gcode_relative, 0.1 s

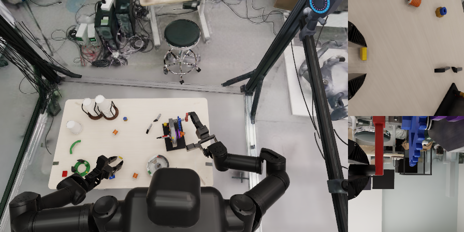R 510 -108 172, 91 42 0, 0 1 100, 17. L 272 340 22, 58 -40 -71, -54 -84 4, 40. Camera 48 -5 1288, 38 0 -93, 0 -100 -1

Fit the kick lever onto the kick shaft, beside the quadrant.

T1 G91 G1 X0.0 Y0.0 Z0.0 A0.0 B0.0 C0.0 S0.0
T2 G91 G1 X5.7 Y-9.4 Z4.3 A-1.1 B0.2 C-1.3 S40.5
